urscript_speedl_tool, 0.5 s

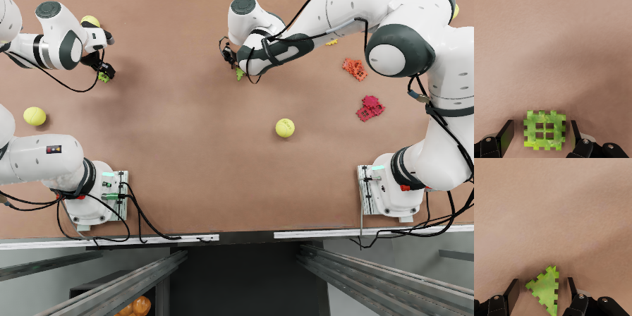R 13 1043 593, -1 100 0, 88 1 -48, 61. L -520 1042 581, 1 100 1, 88 0 -48, 69. Camera 1052, 0 97 22, 100 0 0

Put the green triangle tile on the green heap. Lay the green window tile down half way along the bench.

speedl(in_tool([0.000, 0.000, 0.000, 0.00, 0.00, 0.00]), a=5) # right
rq_move(78) # right
speedl(in_tool([-0.002, 0.000, 0.000, 0.00, 0.00, 0.00]), a=5) # left
rq_move(56) # left
